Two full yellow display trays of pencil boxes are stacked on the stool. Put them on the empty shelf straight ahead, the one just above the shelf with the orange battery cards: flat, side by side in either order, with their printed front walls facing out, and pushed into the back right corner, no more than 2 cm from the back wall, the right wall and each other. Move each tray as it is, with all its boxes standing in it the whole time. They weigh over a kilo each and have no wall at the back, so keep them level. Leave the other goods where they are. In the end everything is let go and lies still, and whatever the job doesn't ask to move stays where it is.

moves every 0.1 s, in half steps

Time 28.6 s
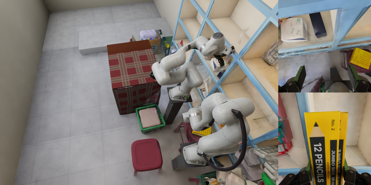C558 R684795381600500508500400501059e630682338 L685746485548587508509504400088e547735446

R501466506503500488490
R502484496501500492490
R501498494
R501506494
R501508494
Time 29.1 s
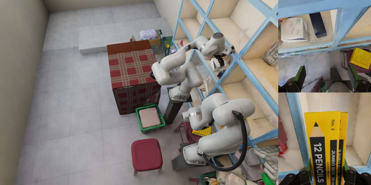C558 R684789383599495509495400499059e629682336 L685746485548587508509504400088e547735446

R501508494
R501508494
R500506496
R500506498
R500504498
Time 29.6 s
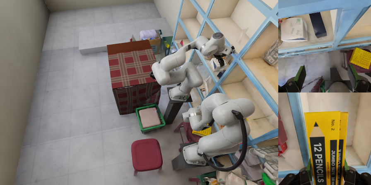C558 R684790382599495509495400500059e629682337 L685746485548587508509504400088e547735446

hold
hold
hold
hold
R529498493
R558496486
